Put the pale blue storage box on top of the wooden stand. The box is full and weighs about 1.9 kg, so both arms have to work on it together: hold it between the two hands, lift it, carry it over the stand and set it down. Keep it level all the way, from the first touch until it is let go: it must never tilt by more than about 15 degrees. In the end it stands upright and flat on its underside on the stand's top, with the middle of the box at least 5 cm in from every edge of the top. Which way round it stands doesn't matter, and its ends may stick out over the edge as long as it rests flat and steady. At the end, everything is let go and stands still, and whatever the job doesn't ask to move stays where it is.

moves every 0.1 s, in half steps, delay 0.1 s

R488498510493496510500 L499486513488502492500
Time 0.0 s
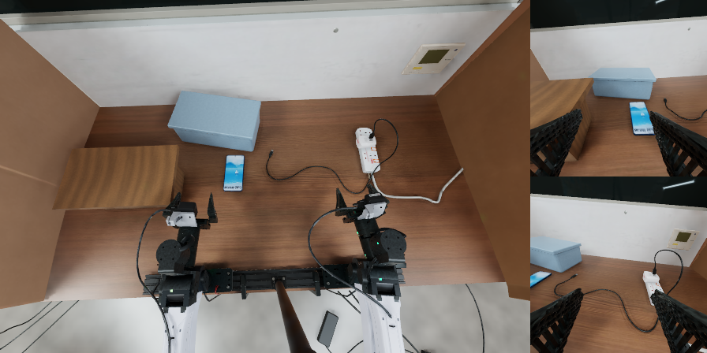C569 R563655301487507599599492513090 L445656296502509600600506498090

R475498524485494519500 L499470524477506487500
R455498545474490533500 L492436558468508476500
R444484563472490545500 L489400588471510467500
R434470580472494551500 L481404614475510463500
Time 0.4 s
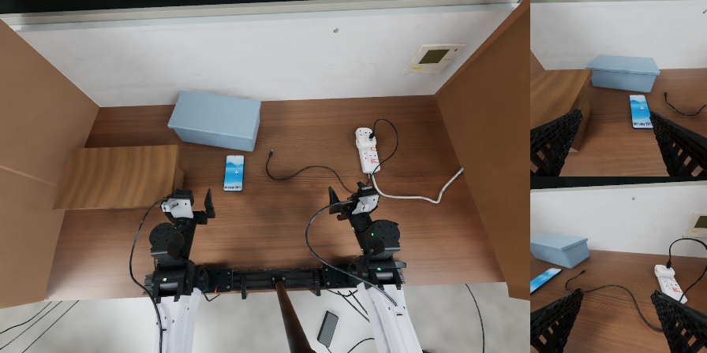C569 R557659305479517596598503521090 L442655302503528596600499498090

R428476589472494553500 L476414620480510462500
R423480595474496555500 L467432620485510464500
R421482596474498555500 L460440622487510466500
R414484598476498555500 L453446623492510468500
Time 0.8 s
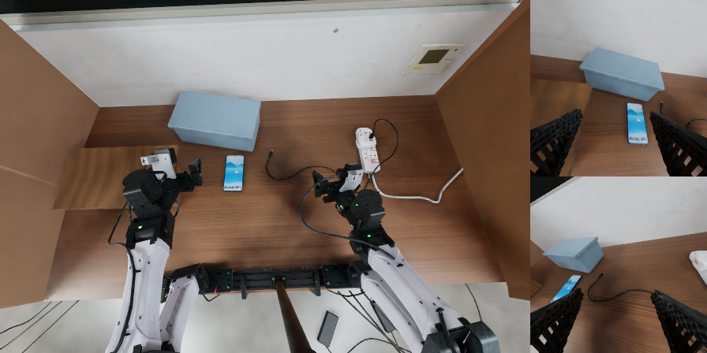C569 R544661318467530590592531523090 L436647323510545589598480499090

R412484598479498555500 L449454622495510468500
R409488598481496553500 L443466619496510466500
R406494595479496555500 L438474617497510468500
R403496595479494555500 L435484614499512466500
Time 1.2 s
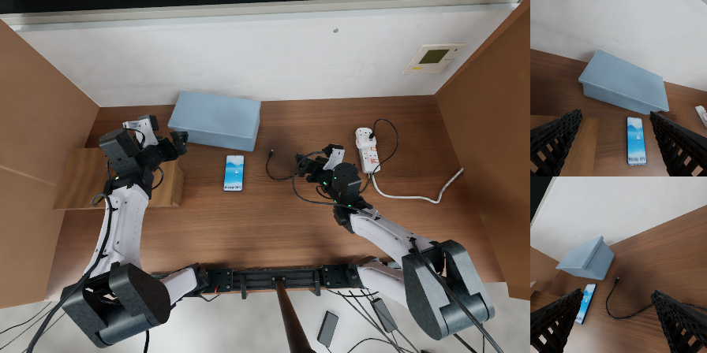C569 R531664333459534584581556517090 L425645343519550584593464500090

R401498594479492555500 L433492613499512463500
R401498594479492555500 L436504610499514460500
R400500593479492555500 L437514608500514459500
R400500593478490553500 L446532602500518453500
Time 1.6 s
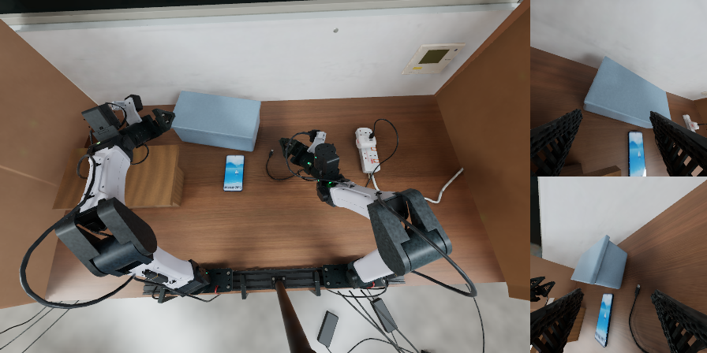C569 R516668349448533579564576510090 L412650362531551581585448500090

R400502593478490553500 L453544598500520450500
R400502593479490555500 L473564587497524445500
R397506590478488556500 L493576578496526439500
R409506574479490549500 L515568557498526443500
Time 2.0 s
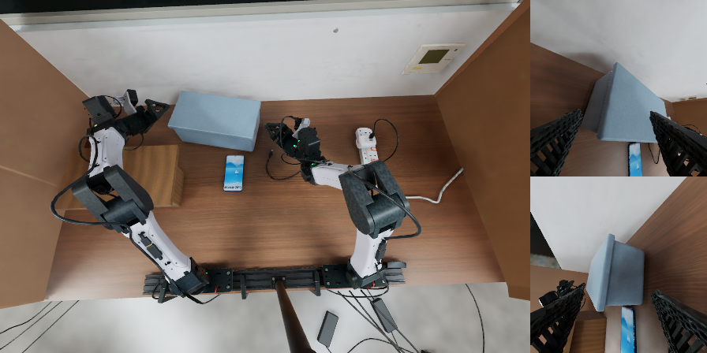C569 R502672364438527574543590502090 L403664379549545575570428498090

R422504561480490542500 L528556537498524449500
R446492537490492529500 L525516518502518466500
R467486521496494519500 L516482509506512479500
R482486511499496510500 L509466505510508490500
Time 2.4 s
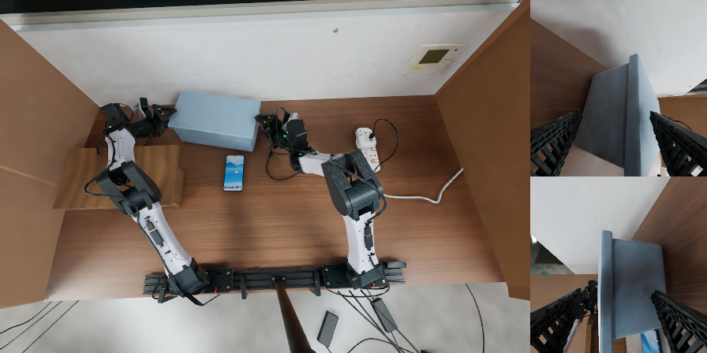C569 R492675373431523569525597493090 L405677385564536568551414498090

R485486510503498506500 L504468504508506494500
R486486509504498504500 L504480501505504494500
R486488509504498504500 L503484503507504496500
R489490506 L501490501504502496500
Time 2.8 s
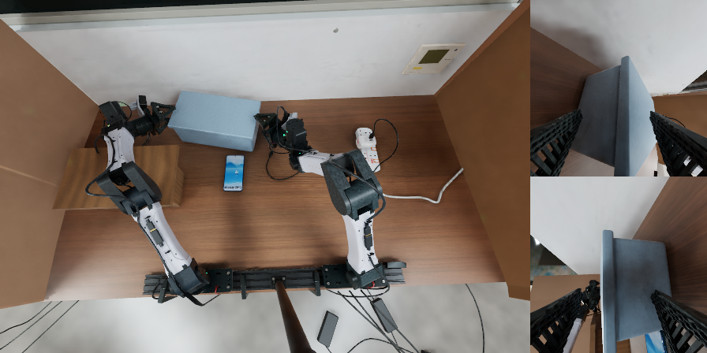C569 R491674373430521569523597493090 L405674385566533568549413495090

R493496504 L501494501
R496498502
hold
hold
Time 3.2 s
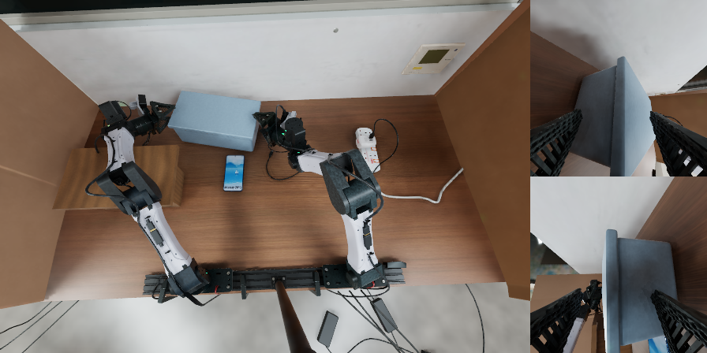C569 R490673374430520568522597494090 L406673385567531567547412493090

hold
hold
R484490499501498499460 L521498498500504500460
R467480497501498501460 L542494496501508499460
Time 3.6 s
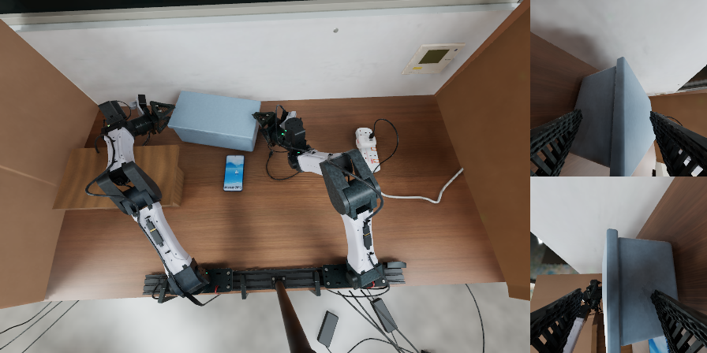C569 R490673374430520568521597494083 L406673385567531568548412493083

R467482494500496500460 L546496494500510497460
R477492492500496500460 L551488493498510496460
R483492492500496500460 L542474496501508499460
R477478490503494503472 L539488496499508499472
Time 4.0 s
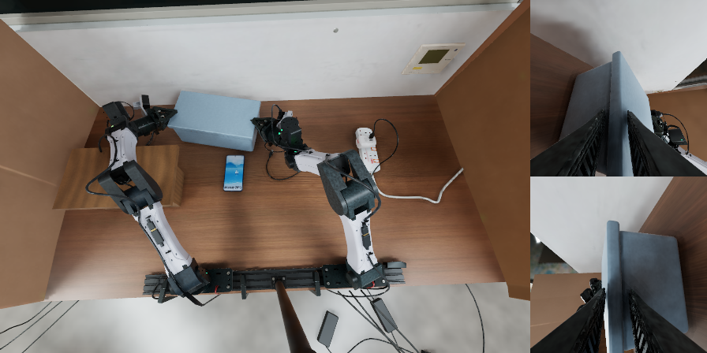C569 R487673374429521568522597493024 L409673385570528566545411490025

R474484484501492501482 L545492496497508497478
R468482481503490503482 L551490495497510497478
R462462479507486504482 L559474495503514494478
R454442476510484507490 L568454495507518493490
R451408476520482511490 L573426492515524492490
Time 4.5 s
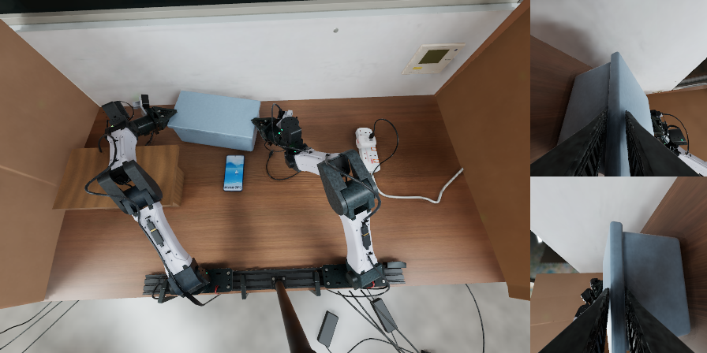C569 R487672374429520568522597494019 L409673385570528566545411489023

R447374478527482515490 L579396489524528492490
R447344478532482516490 L582368486529530492490
R447314478537480518490 L584340483532532492490
R448292474537480518490 L586316479532532492490
R448270471537480518490 L585294476534532493490
R448236462539480517490 L584258469537530493490
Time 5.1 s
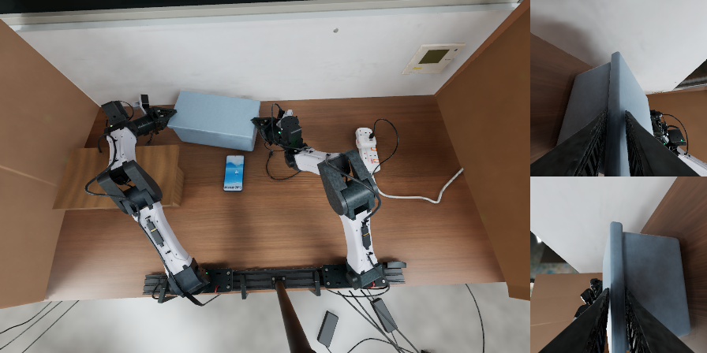C569 R487672374429521567522597493019 L409672385569529566545411492023

R448204457542478520490 L584226463544530494490
R446172450546474521490 L580190449548526495490
R443146444552470524490 L577156438555524499490
R440126438556464525490 L574132421560520504490
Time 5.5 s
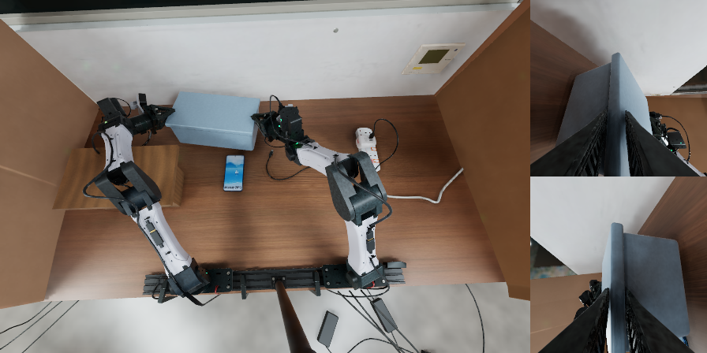C569 R487664374430529565525596485019 L408667383567533566543410502023

R442122430558460526490 L573130407561518505490
R442134421556454525490 L575150393558514505490
R446154411552452521490 L579178385554514507490
R435192393549448521490 L569224362548508507490
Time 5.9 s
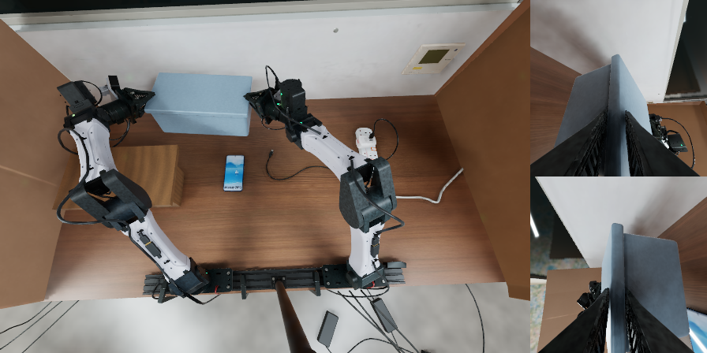C569 R482638375423525559524597491019 L403638376558531576545411502023

R423224377546442521490 L557258342546506510490
R406262360545440522490 L541300327541504511490
R391290352543440524490 L526330325542502514490
R387318348539442523490 L519358332540504516490
